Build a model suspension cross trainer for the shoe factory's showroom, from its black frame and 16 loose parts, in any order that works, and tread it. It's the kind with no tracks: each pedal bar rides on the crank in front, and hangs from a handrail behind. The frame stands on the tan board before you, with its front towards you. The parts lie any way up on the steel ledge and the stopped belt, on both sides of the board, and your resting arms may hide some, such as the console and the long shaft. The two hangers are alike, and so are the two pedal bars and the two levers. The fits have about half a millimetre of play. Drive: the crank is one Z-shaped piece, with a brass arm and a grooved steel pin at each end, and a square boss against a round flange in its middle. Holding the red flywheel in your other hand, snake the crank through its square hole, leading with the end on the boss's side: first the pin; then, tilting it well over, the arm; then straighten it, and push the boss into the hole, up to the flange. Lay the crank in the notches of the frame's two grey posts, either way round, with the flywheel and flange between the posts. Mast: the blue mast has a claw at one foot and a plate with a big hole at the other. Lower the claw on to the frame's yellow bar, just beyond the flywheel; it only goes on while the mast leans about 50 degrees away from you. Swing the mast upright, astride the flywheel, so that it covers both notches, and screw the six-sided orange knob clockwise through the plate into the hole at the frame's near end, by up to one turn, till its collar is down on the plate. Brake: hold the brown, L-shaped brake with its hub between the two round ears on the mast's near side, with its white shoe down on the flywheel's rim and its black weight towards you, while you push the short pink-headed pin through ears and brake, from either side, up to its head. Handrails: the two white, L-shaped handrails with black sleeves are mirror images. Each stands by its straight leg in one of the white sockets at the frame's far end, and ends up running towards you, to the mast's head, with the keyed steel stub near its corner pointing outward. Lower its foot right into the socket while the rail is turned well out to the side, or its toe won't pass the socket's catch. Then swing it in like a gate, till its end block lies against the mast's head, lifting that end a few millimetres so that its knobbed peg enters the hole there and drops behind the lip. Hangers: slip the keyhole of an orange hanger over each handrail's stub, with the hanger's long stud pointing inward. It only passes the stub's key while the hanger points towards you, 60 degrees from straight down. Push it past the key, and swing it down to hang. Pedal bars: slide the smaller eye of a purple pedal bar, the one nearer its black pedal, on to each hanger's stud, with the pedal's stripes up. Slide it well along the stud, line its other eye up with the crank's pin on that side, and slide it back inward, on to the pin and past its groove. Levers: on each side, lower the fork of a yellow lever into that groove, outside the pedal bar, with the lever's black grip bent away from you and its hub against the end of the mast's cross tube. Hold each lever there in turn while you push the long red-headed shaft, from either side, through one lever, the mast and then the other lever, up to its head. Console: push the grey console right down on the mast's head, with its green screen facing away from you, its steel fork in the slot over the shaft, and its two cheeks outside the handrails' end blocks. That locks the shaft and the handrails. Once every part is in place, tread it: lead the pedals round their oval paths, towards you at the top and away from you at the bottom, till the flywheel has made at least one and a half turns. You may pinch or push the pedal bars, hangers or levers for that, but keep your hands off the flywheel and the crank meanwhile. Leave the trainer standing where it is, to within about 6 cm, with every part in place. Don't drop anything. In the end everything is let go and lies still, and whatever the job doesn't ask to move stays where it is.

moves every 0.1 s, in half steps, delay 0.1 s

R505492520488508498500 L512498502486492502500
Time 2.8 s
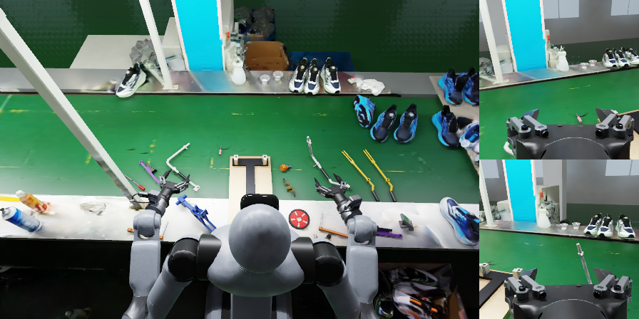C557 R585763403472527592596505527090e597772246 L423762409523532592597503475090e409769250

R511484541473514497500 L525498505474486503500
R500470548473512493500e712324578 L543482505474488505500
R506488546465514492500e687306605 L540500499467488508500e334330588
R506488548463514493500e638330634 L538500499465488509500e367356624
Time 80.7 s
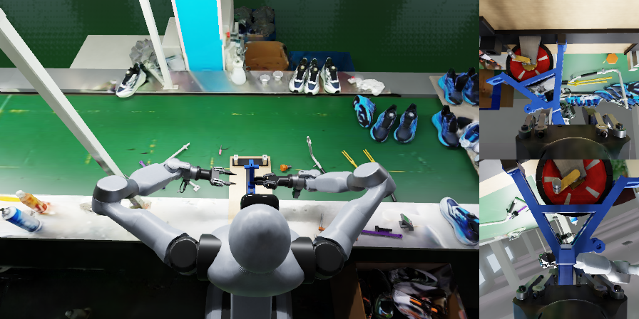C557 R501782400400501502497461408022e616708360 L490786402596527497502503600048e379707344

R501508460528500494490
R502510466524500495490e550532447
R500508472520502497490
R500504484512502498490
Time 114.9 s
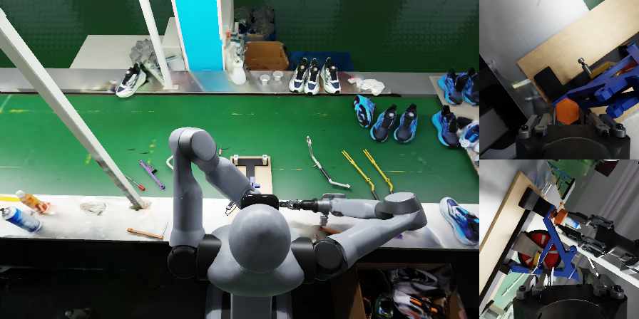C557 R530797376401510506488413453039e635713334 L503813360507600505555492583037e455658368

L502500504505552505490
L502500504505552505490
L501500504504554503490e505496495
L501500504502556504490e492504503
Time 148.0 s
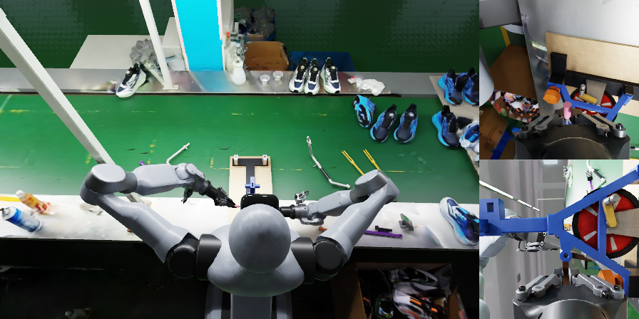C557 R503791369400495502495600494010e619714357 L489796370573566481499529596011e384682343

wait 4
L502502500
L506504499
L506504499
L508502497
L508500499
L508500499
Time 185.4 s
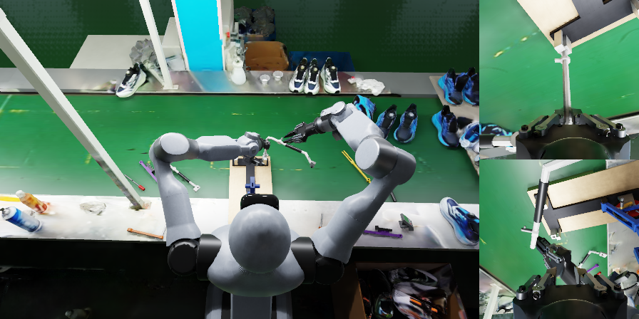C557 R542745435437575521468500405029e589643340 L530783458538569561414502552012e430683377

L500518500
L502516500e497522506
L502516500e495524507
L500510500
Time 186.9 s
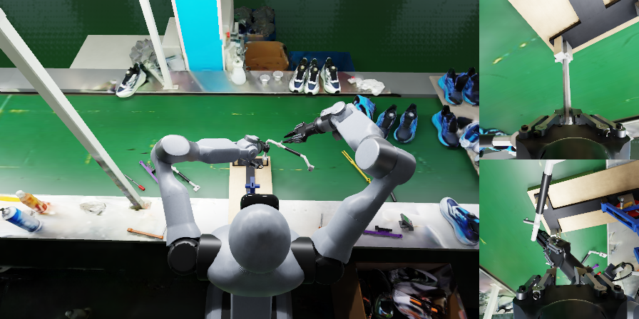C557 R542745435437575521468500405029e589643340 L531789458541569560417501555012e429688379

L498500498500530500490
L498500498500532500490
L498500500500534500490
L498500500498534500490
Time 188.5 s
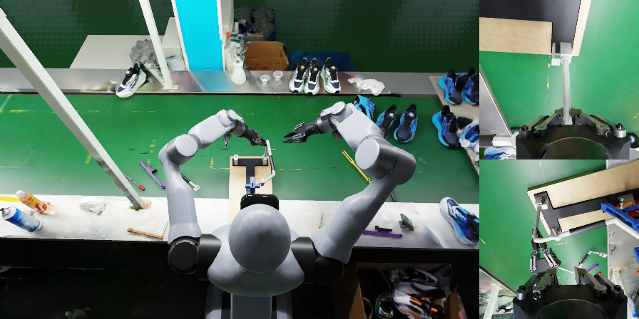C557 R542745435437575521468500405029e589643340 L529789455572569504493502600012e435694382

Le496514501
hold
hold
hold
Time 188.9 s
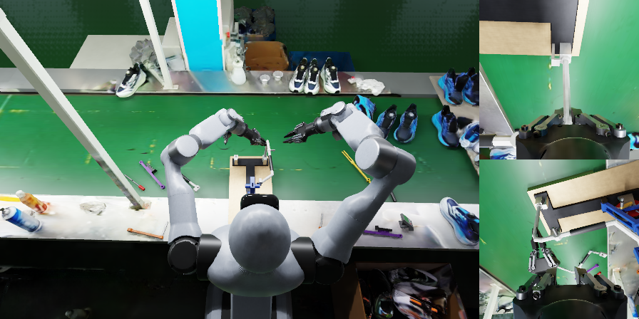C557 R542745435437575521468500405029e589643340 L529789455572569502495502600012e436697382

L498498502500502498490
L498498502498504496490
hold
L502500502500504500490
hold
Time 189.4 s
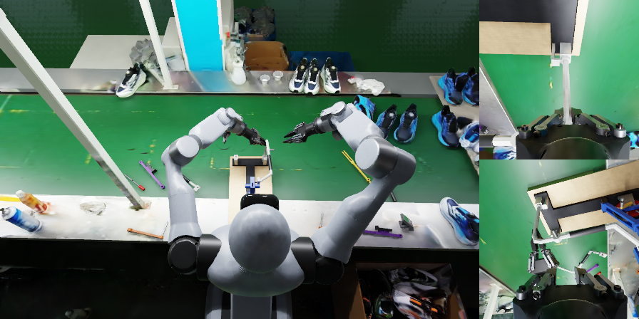C557 R542745435437575521468500405029e589643340 L529789455573568500497503600012e436698383

L502500500500504500490
L502500500500504500490e500516502
L502500500500504500490e498516502
L502498500500506498490
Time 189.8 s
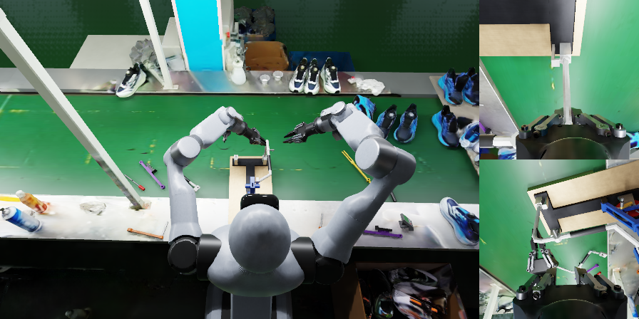C557 R542745435437575521468500405029e589643340 L529789455573569497501503600012e437700383

L500498500500506500490
hold
L502500500
L502502498502500500490
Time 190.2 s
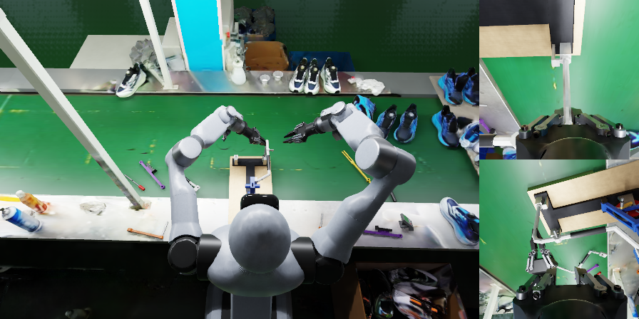C557 R542745435437575521468500405029e589643340 L529789455573568495503503600012e438702383

hold
Le490506499
Le492508499
hold
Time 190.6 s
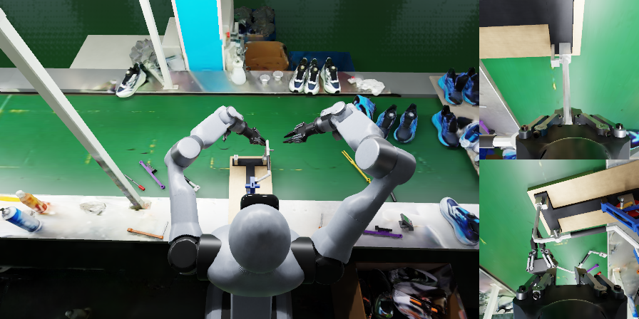C557 R542745435437575521468500405029e589643340 L529789455573569496503502600012e437702383

hold
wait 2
L500502498502502500490
hold
L500502498502502500514
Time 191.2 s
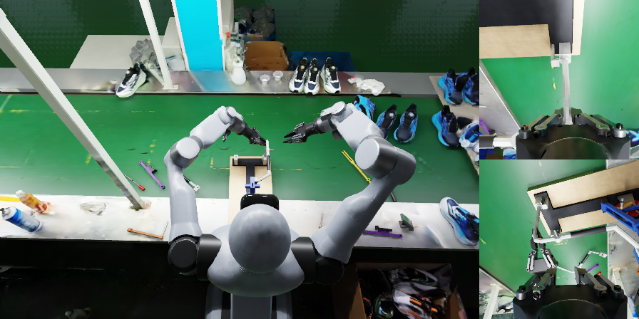C557 R542745435437575521468500405029e589643340 L529789455573568496504502600012e437702383

L500502498502500500513
L500502498500500500511
hold
hold
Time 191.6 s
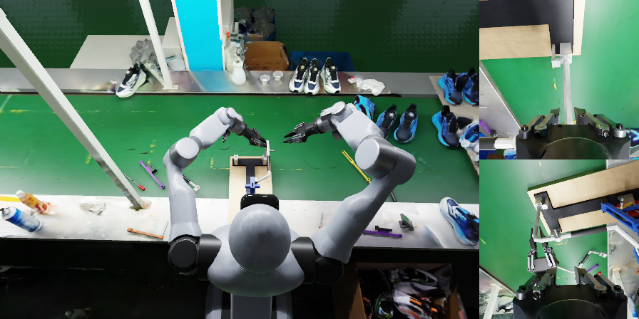C557 R542745435437575521468500405029e589643340 L529789454573568496504501600023e436702383

hold
hold
L490492501
L480482503
L464464505
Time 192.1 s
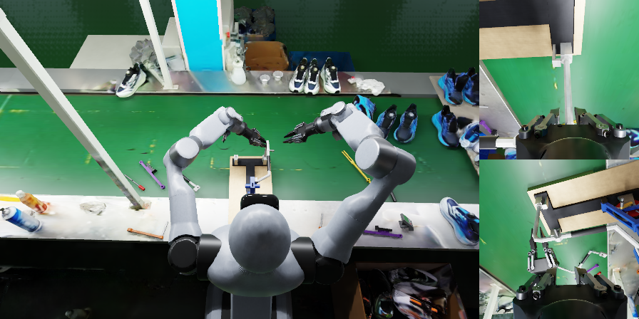C557 R542745435437575521468500405029e589643340 L528789454573568496505502600024e436702383

L454456504
L470472502
L490492501
L501502496
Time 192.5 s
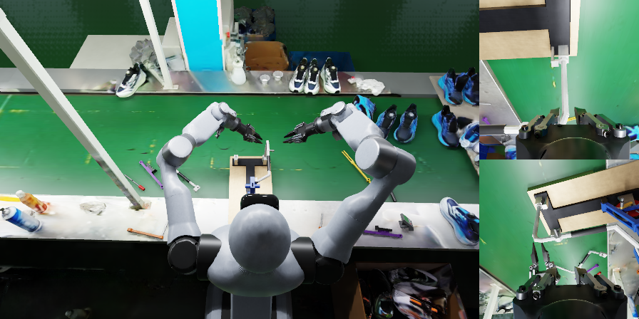C557 R542745435437575521468500405029e589643340 L522782455573568496504501600024e431698381

hold
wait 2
L473512491495486495500
L448520484493472489500
L429524477490468485500
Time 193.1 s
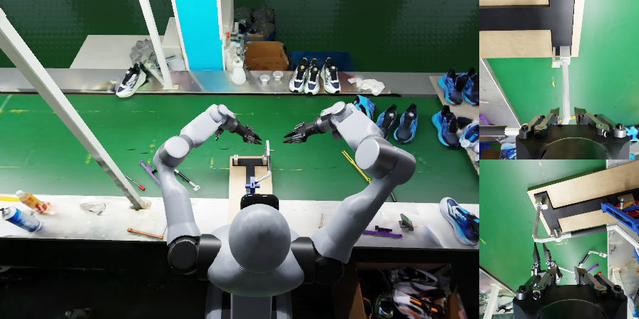C557 R542745435437575521468500405029e589643340 L519784455575566501497503600024e426698380

L440522471488470483500
L444524471488470483500
L442526473490470483500
L440528471488470483500
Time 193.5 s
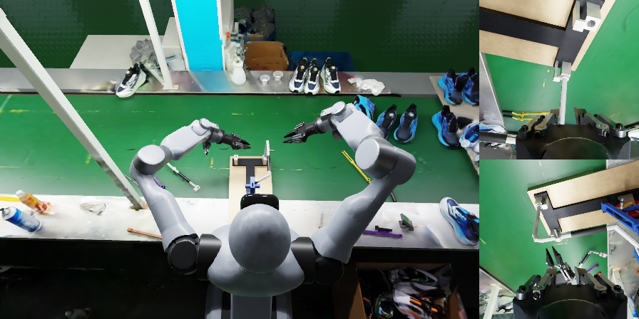C557 R542745435437575521468500405029e589643340 L506788452580558515474511596024e406700371

L440526473488470485500e435512452
L440526475490468485500e439510451
L438526476490468485500
L436528474488470483500
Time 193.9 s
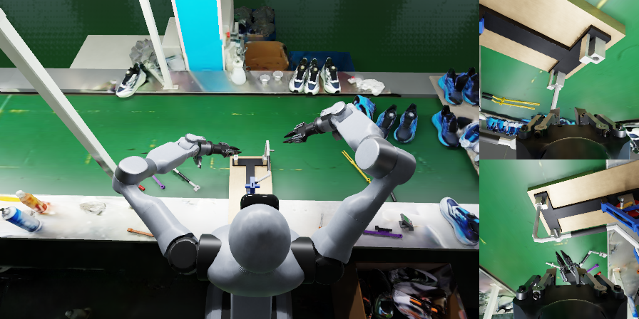C557 R542745435437575521468500405029e589643340 L494792448581550530454522586024e392703360

L438530474488470483500
L436530476490468485500
L438528476490468485500
L438528476488468485500
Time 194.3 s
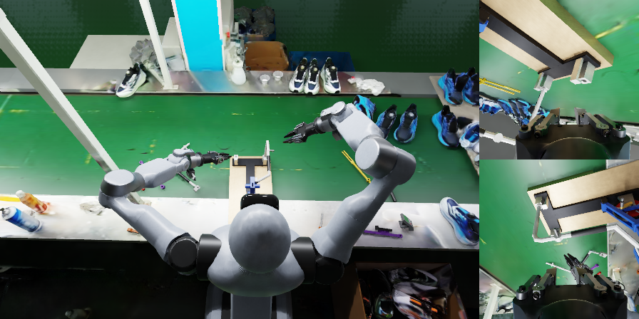C557 R542745435437575521468500405029e589643340 L481797445578544546439534572024e382707349

L436528476488468485500
L436528476488468483500
L436530476488468483500
L437530478490468485500
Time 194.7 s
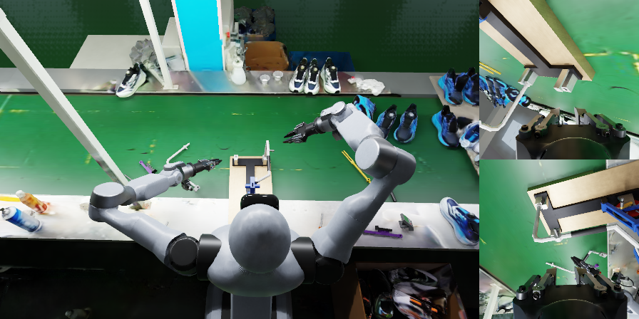C557 R542745435437575521468500405029e589643340 L468801442570539560429546553024e376710339

L437530478490468485500
L434530476488468485500e486498470
L434530476488468485500e489494473
L435528478490468487500
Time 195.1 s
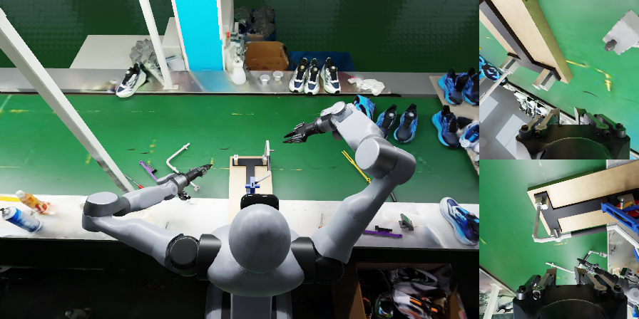C557 R542745435437575521468500405029e589643340 L454806439558537572425558531024e372712331

L435528478490468485500
L434532474488468485500
L434528476488468485500
L435526478490468485500e496496486
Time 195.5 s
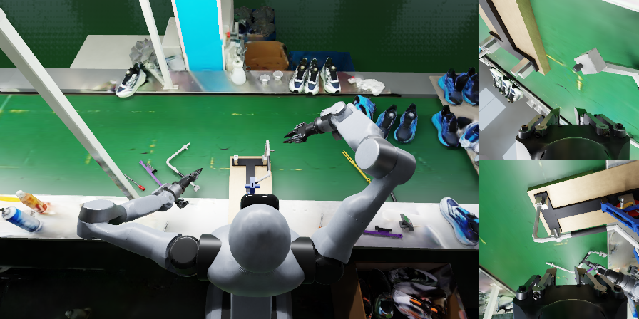C557 R542745435437575521468500405029e589643340 L441811436544537582427568509024e370713325

L435528480490468485500e497494492
L437528478488470487500
L437524480490468485500
L439526480490470487500
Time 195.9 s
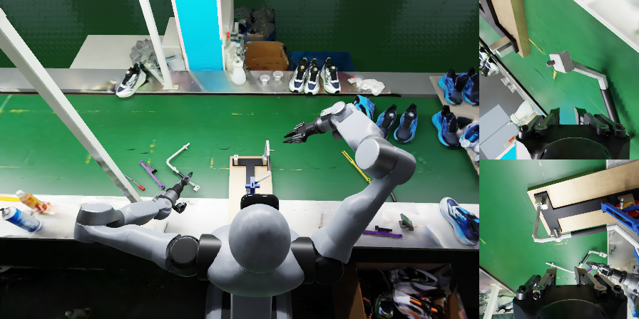C557 R542745435437575521468500405029e589643340 L427816433528539588435575487024e369712322

L451522482493476489500
L460516487495480491500e500494502
L479510491497490494500e503490510
L485506494498492496500
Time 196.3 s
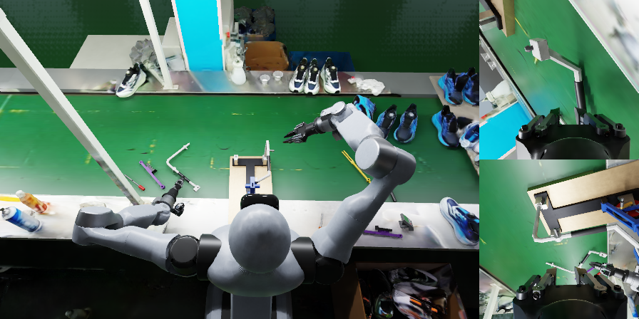C557 R542745435437575521468500405029e589643340 L417820430516542589445579473024e368713320

L479506497496490497500
L479506495496490497500
L479504497498490496500
L483504496499492496500
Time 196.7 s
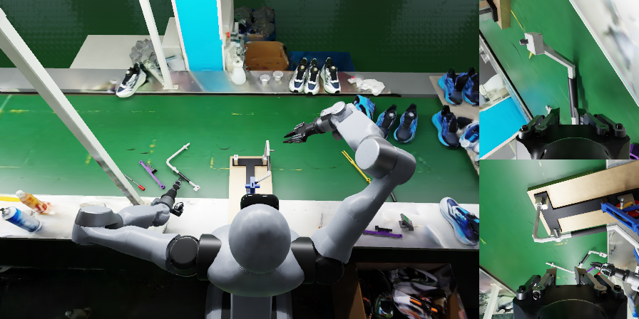C557 R542745435437575521468500405029e589643340 L413821429512544589449580468024e368712321

L485506494498494498500e503494508
L483508494498492498500e503492508
L488502500500494498500
L494502499
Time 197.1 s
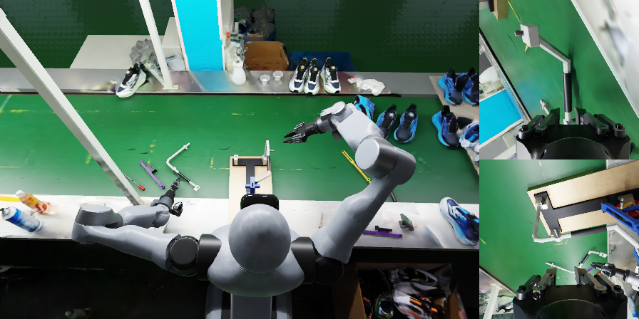C557 R542745435437575521468500405029e589643340 L410822429508545589452580464024e368711321

L496502499
L496502499
L496502499
L496500499
L496500499
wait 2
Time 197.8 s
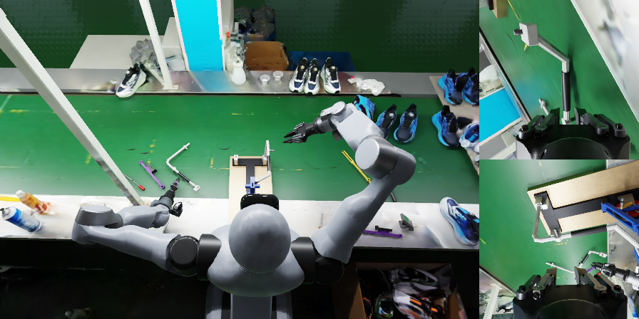C557 R542745435437575521468500405029e588643341 L409822428508545589453580464024e368711321

hold
R473508511494502501500
R446516521488504502500
R430520523486504502500
R456512516492502501500
R458512515492502501500e495518525
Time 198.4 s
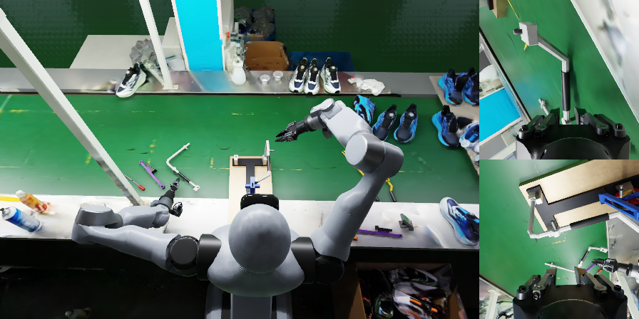C557 R534747438437576517466493406029e584645346 L409822428508545589453580464024e368711321

R446516523488506502500e494524533
R431518525486506504500
R454512516492504501500
R456512518492502501500
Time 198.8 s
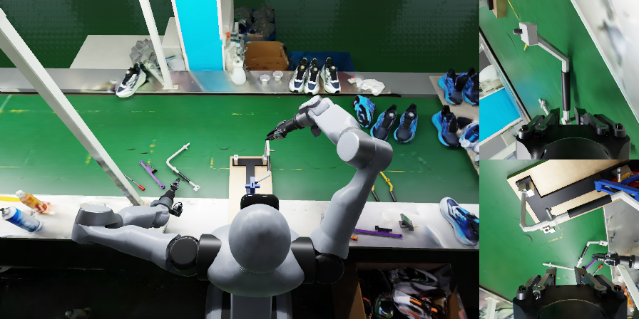C557 R522751441437576513462484409029e581650353 L409822428508545589453580464024e368711321

R444514523488506502500e492534535
R434518522486504502500e493540539
R454508518492502503500
R464508517494502503500
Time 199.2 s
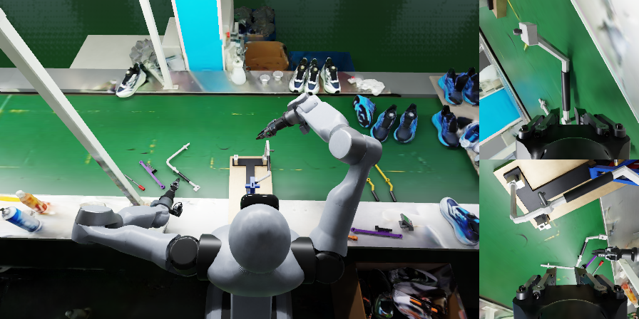C557 R512754445437577509459477412029e578655359 L409822428508545589453580464024e368711321

R466508514492504503500
R465510510492502501500e505528522
R473506509494502501500e514528516
R477502511
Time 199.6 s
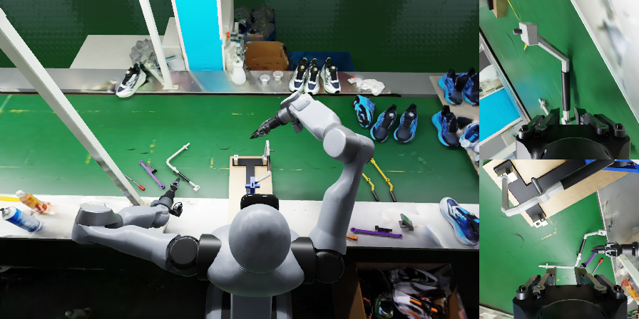C557 R506756447437577506458472414029e576659363 L409822428508545589453580464024e368711321

R483504508498502502500
R485504506
R485504506496500501500
R487504506e514522512
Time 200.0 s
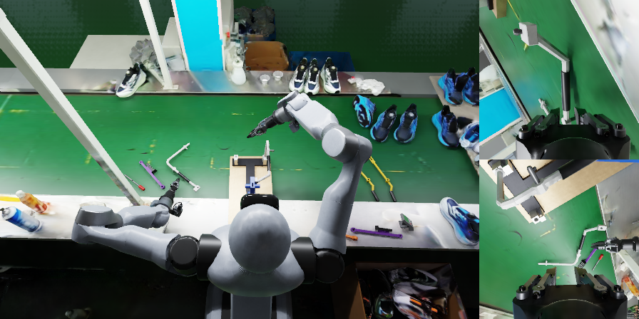C557 R502757448435576505457470415029e576662365 L409822428508545589453580464024e368711321

R485504506498502500500e519524510
R489498505
R494498501
hold
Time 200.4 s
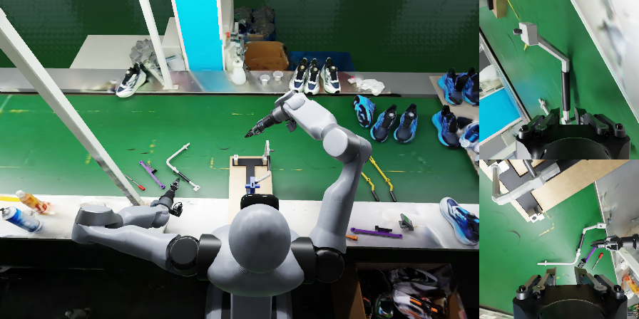C557 R499757449435576505457468416029e578665367 L409822428508545589453580464024e369712322

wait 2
L502514528
L505528554500500498500
L508522547
L501520536
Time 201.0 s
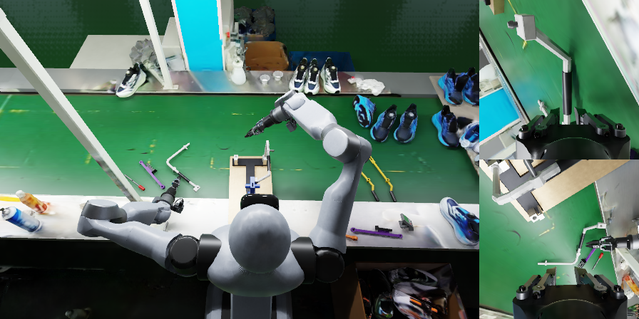C557 R499757449435576505457469416029e578665367 L410825435508545589454581464024e371713328

L501524538e525506557
L506518533e525502553
L505510522
L497506510
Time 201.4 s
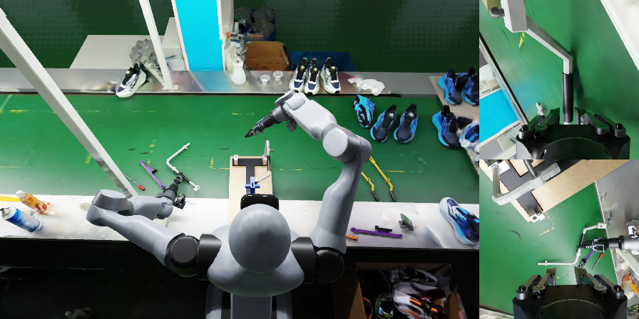C557 R499757449435576505457469416029e578665367 L410829441508545589454581464024e375714337

L501504506
L502502502e508494515
L504502501e508494515
L504500501500502500477
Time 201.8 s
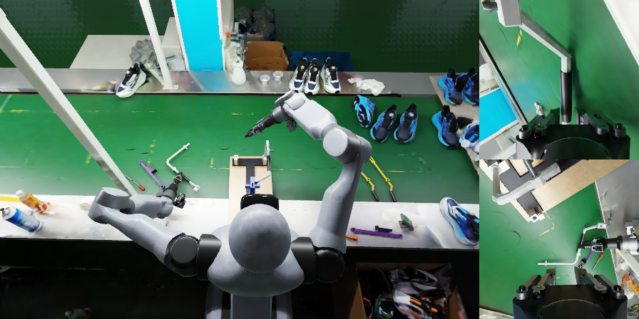C557 R499757449435576505457469416029e578665367 L410830442508545589454581463024e376714339

L500498502500500500477
L500500502500500500484
L500500502500500500484
L500500500500500500484
L502488500
L502478500
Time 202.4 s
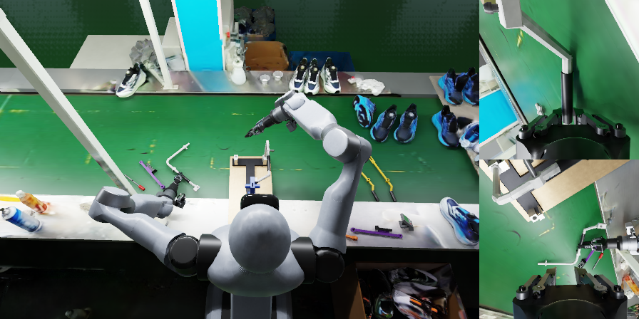C557 R499757449435576505457469416029e578665367 L410830442508545589453581464017e376714340

L502458502
L502444504
L504434503
L506432503
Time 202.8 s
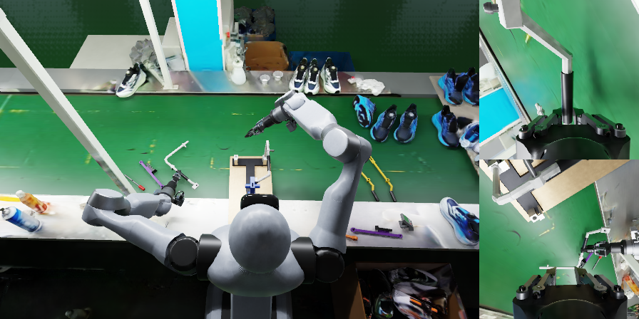C557 R499757449435576505457469416029e578665367 L410822442508546589453580463017e373709335

L506456503
L506482503
L504498499
hold
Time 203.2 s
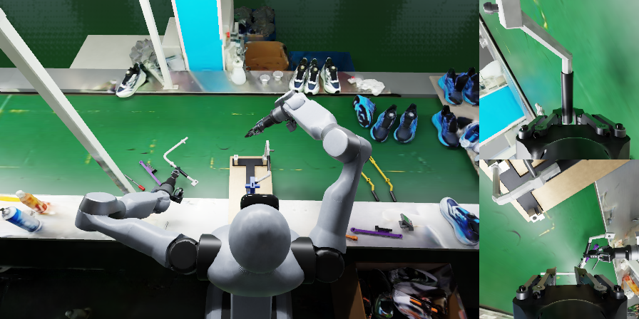C557 R499757449435576505457469416029e578665367 L410815442508545589453580463017e371705330

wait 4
L516484502499512510490
L531468504499522522490
L533456508501524526490
L535458506501526526490
L535462504499526526490
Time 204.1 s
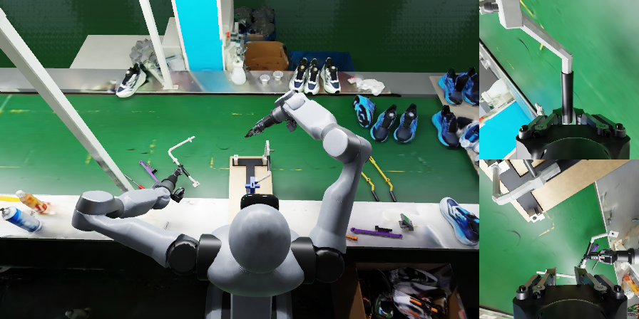C557 R499757449435576505457469416029e578665367 L416810442514547587436571471017e371700329

L533460506499526526490
L535458506499526526490e503468494
L533460506502526528490e505468495
L535458506501524526490
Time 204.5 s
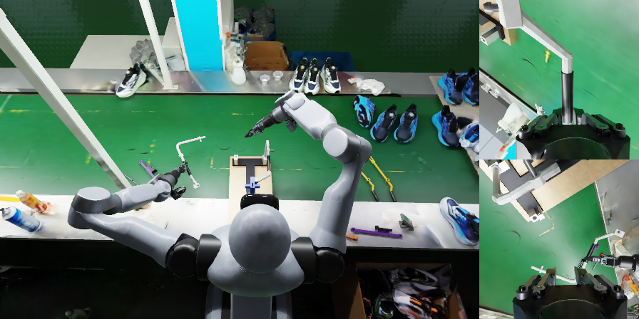C557 R499757449435576505457469416029e578665367 L423803442521552583419556486017e373693328

L535460506499524526490
L535458506499526526490
L533460506500526528490
L533460506500526528490
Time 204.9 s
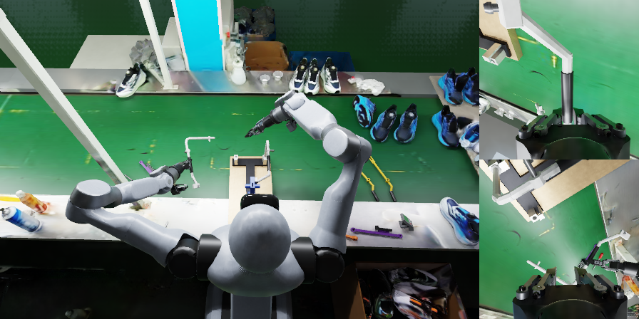C557 R499757449435576505457469416029e578665367 L430796442525557578408539502017e376684330

L535460506499526526490
L531460504502526528490
L531460504502526528490
L533460504499526526490
